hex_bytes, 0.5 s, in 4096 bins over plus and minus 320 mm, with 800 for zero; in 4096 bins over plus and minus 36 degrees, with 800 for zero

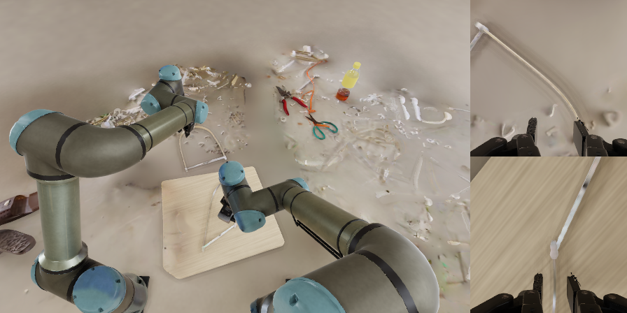R 36 954 373, 10 100 -1, -87 9 49, 27. L -213 932 758, 3 100 -6, -83 5 55, 40. Camera 1004, 2 83 56, 100 -2 0

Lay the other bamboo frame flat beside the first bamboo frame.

80280581D7FF8027FCFF4B2164C7D190776151160A
